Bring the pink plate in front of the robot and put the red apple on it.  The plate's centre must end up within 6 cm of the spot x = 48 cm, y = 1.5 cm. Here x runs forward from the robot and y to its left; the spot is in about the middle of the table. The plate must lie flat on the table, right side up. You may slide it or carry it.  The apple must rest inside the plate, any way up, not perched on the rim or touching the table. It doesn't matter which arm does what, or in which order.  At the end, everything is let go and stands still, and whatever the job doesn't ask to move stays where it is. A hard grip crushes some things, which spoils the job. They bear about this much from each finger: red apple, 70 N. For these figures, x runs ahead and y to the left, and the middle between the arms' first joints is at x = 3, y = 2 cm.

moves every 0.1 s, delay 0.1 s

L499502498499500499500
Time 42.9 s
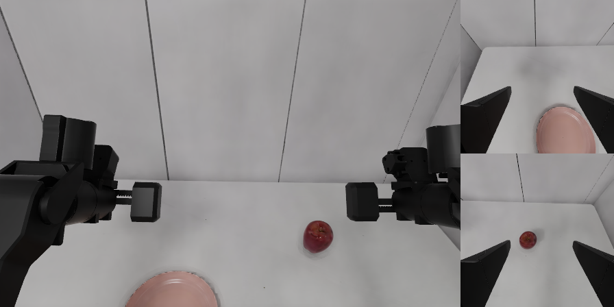C532 R574586350498563578600500503085 L452588348500565576600500500086

L497510494497499497500
L495520487495497495500
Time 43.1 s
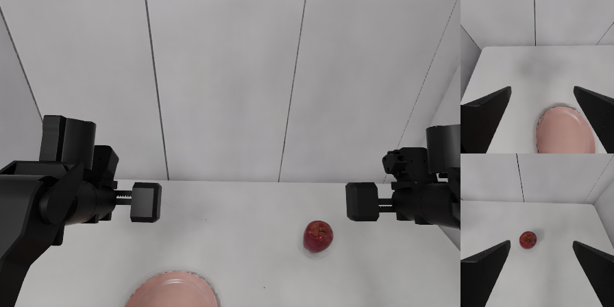C532 R574586350498563578600500503085 L451589348501566575600499500086

L493530480492495492500
L493536473490494489500
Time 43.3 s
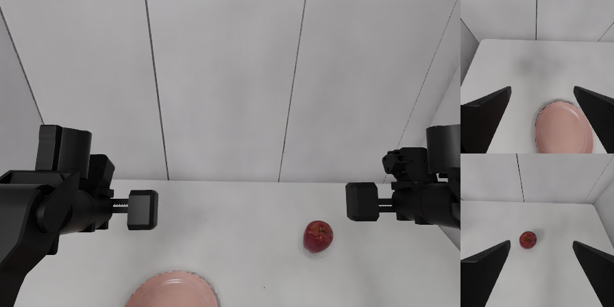C532 R574586350498563578600500503085 L450595344501570571600494504086

L493541468488492487500
L495547464487491486500
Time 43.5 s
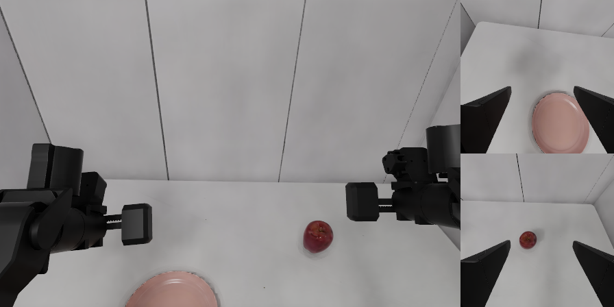C532 R574586350498563578600500503085 L449603337504575566598485510086

L497550462487490485500
L500551460487489484500
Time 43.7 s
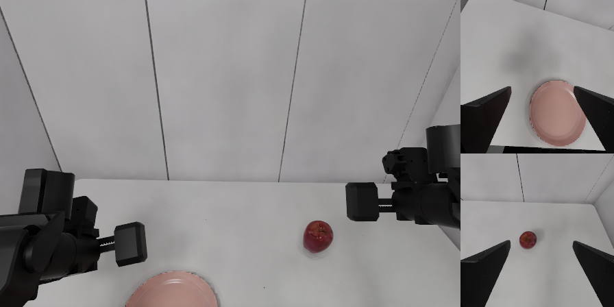C532 R574586350498563578600500503085 L448612330508580559595477519086

L502550461487489484500
L504546463489490484500
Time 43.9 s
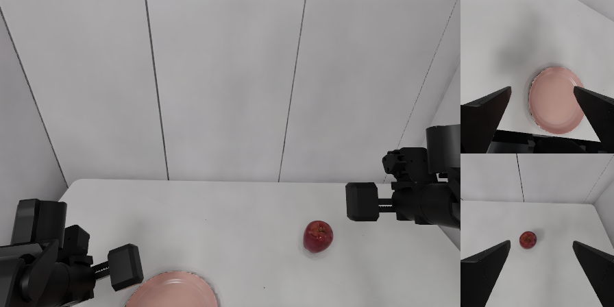C532 R574586350498563578600500503085 L448622321512584553590468529086

L506541468490490486500
L507534473492491488500
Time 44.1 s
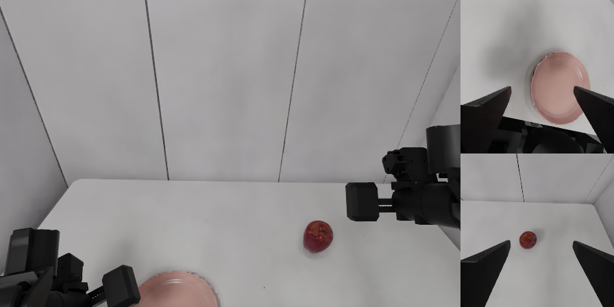C532 R574586350498563578600500503085 L449631315518586548584462537086

L506525480494493491500
L504515488496496494500
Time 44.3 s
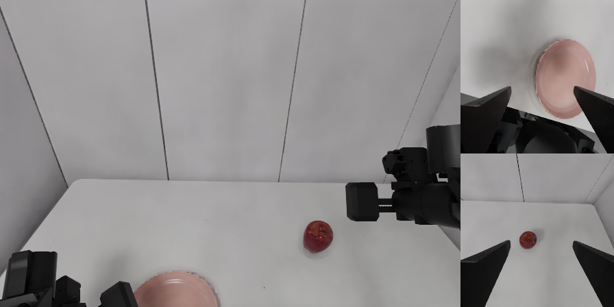C532 R574586350498563578600500503085 L450636310521587545579458544086

L501506495499499498500
L500501499
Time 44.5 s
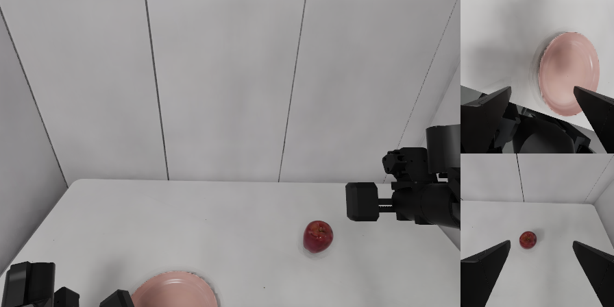C532 R574586350498563578600500503085 L451638309522587544578457546086

hold
hold
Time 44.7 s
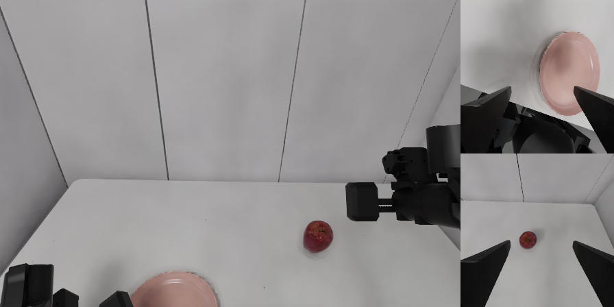C532 R574586350498563578600500503085 L451638309522587544578457546086

hold
L501505503500500500460
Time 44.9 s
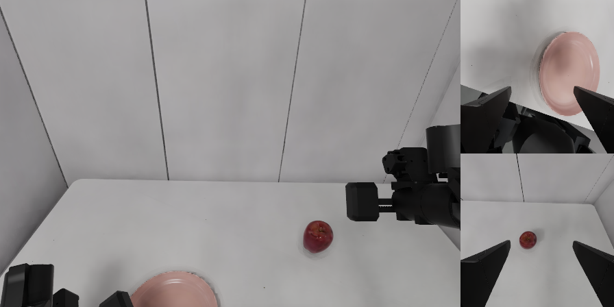C532 R574586350498563578600500503085 L451638309522587544578457546086

L502510506500500500460
L502513507500500500460
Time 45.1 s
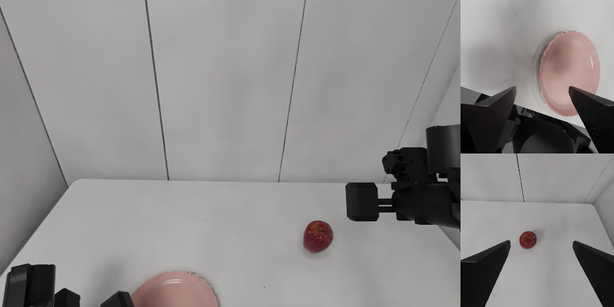C532 R574586350498563578600500503085 L451639310522587545578457545051

L502512507499500500479
L502512506
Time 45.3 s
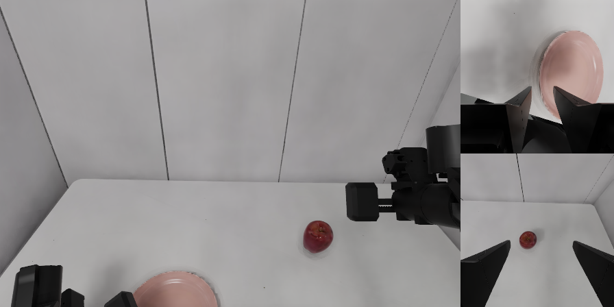C532 R574586350498563578600500503085 L452642311522587544578457545029

L503513506
L503514507
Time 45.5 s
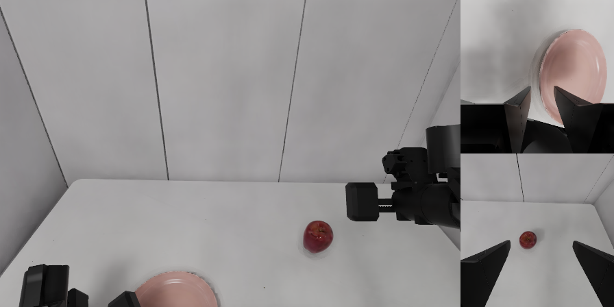C532 R574586350498563578600500503085 L452644313522587544578457545031

L503512506
L502510505
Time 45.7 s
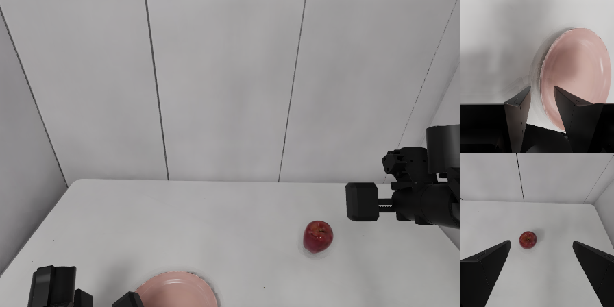C532 R574586350498563578600500503085 L453647314522587544578457545031

L502509505
L501507503
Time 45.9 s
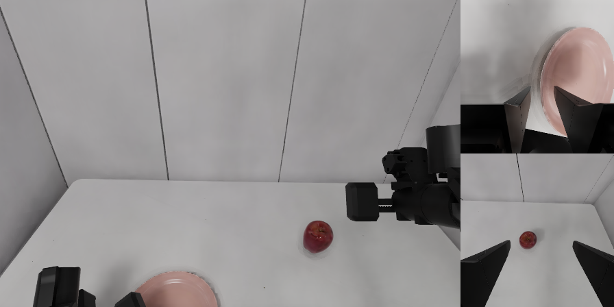C532 R574586350498563578600500503085 L453649315522587544578457545031

L501504502
L501503501500500500469
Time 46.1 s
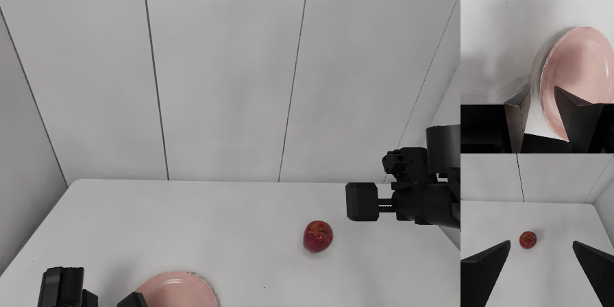C532 R574586350498563578600500503085 L453649315522587544578457545031

L501502500500500500469
L500501500500499500484
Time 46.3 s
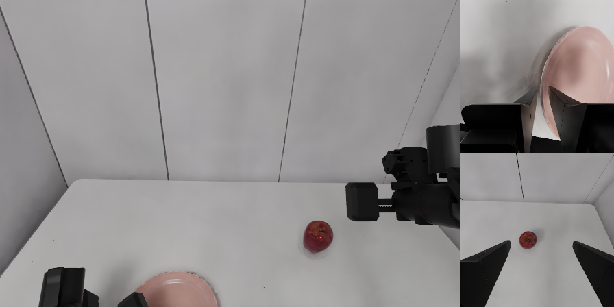C532 R574586350498563578600500503085 L454650316522587544578457545004

hold
L504500504
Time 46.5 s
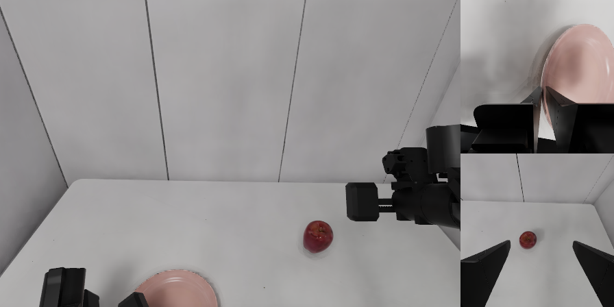C532 R574586350498563578600500503085 L454650316522587544578457545004

L507500509
L509500511
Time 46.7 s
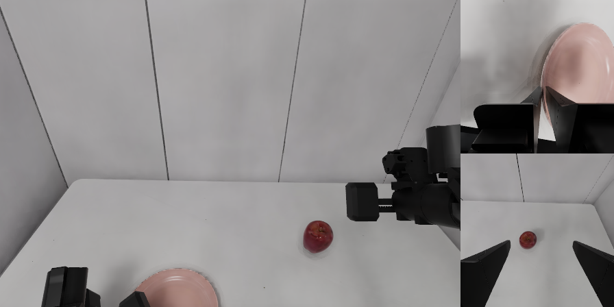C532 R574586350498563578600500503085 L455650317522587544578457545004

L510500511
L510500511
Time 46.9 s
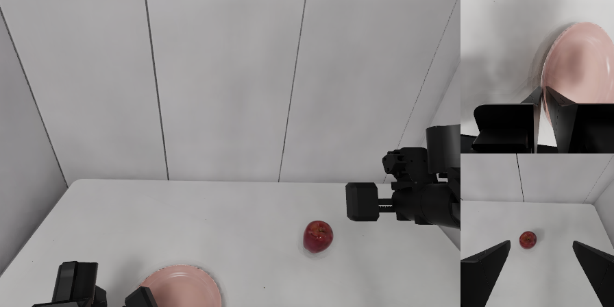C532 R574586350498563578600500503085 L457650319522587544578457546004

L510500512
L508500509
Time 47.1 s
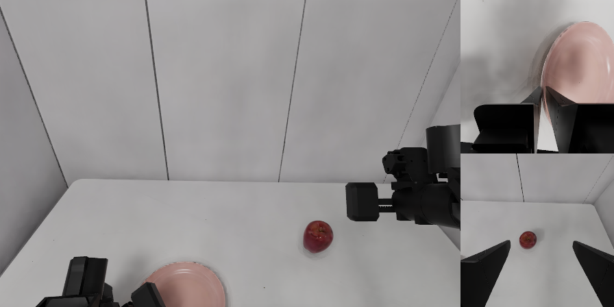C532 R574586350498563578600500503085 L459650322522587544578457546004

L508500509
L509500510
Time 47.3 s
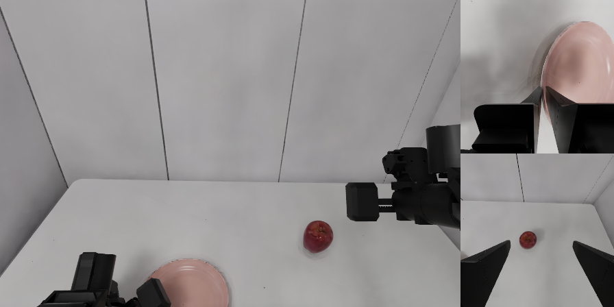C532 R574586350498563578600500503085 L460650323522587544578458546004

L510500511
L510500512
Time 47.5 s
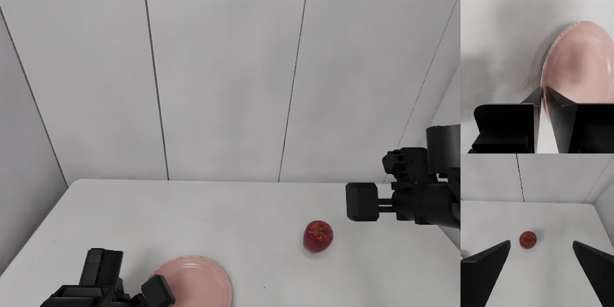C532 R574586350498563578600500503085 L462650325522587544578458546004

L510500512
L510499511
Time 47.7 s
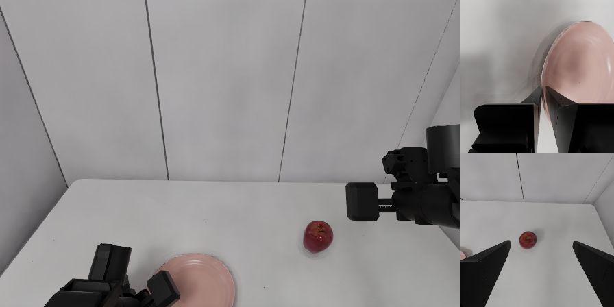C532 R574586350498563578600500503085 L464650328521587544578458546004

L507500509
L508500509
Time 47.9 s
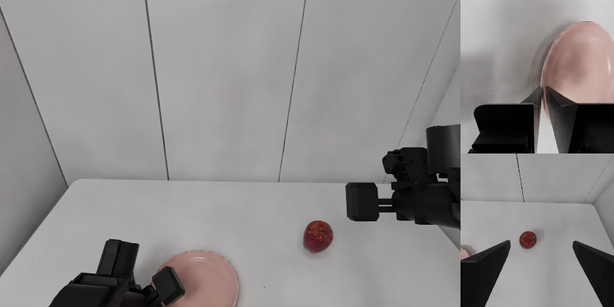C532 R574586350498563578600500503085 L466650330521587544578458546004

L509500510
L510500511
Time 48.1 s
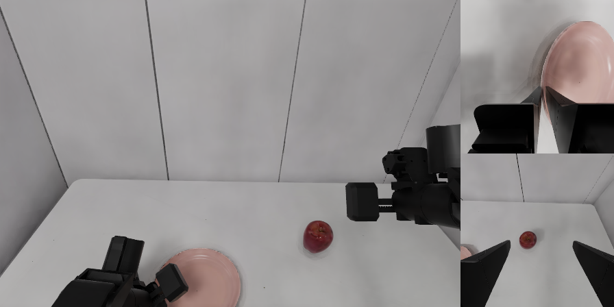C532 R574586350498563578600500503085 L468650332521587544578458546004

L510500511
L510500512
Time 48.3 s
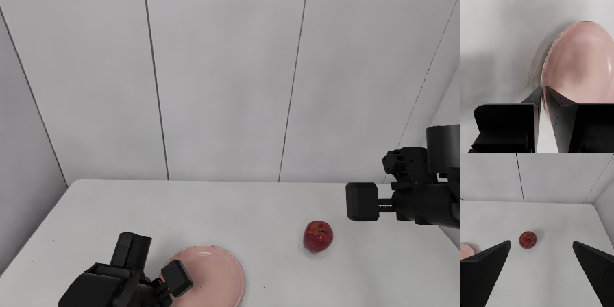C532 R574586350498563578600500503085 L469650334521587544578458546004

L510500511
L508500509
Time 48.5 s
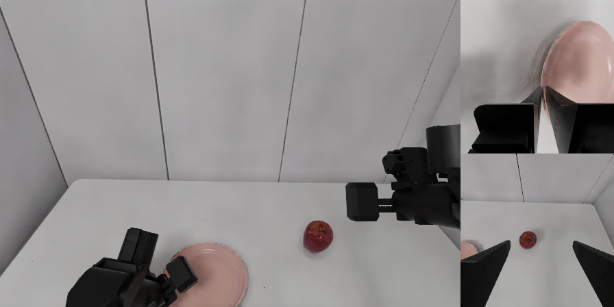C532 R574586350498563578600500503085 L471650336521587544578458546004

L507500509
L509500510
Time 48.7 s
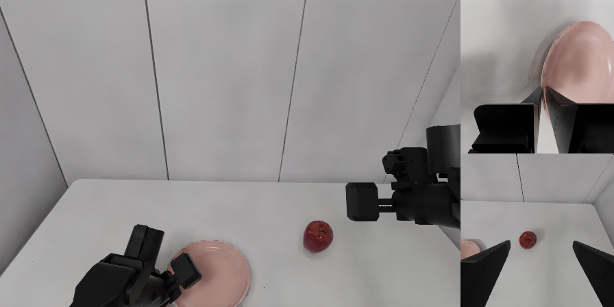C532 R574586350498563578600500503085 L473650338521587544578458546004

L510500511
L510500512
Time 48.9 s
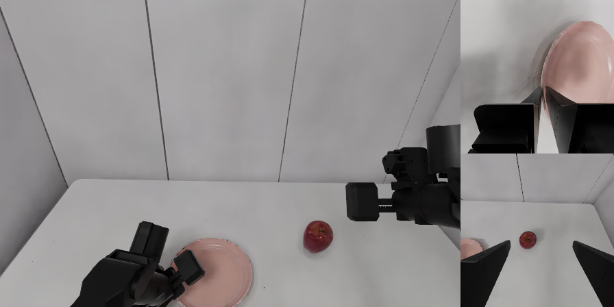C532 R574586350498563578600500503085 L475650340521587544578458546004

L510499512
L510499511
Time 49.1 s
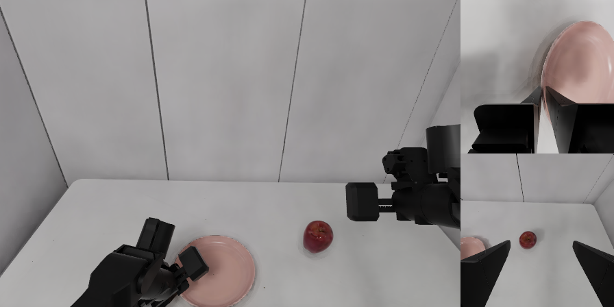C532 R574586350498563578600500503085 L477650342521588544579458546004

L508500509
L508500509
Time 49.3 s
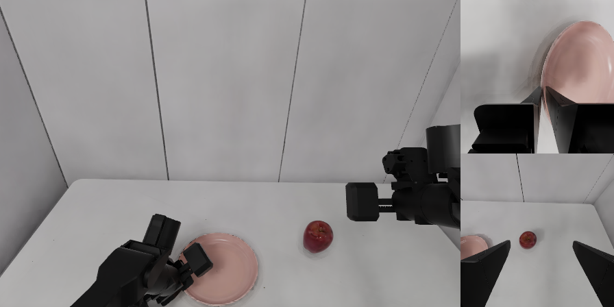C532 R574586350498563578600500503085 L478649344521588544579458546004

L509500510
L510500511
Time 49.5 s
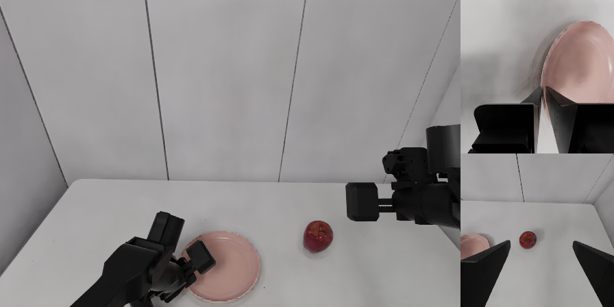C532 R574586350498563578600500503085 L480649346521588544579458546004

L510500511
L510500512
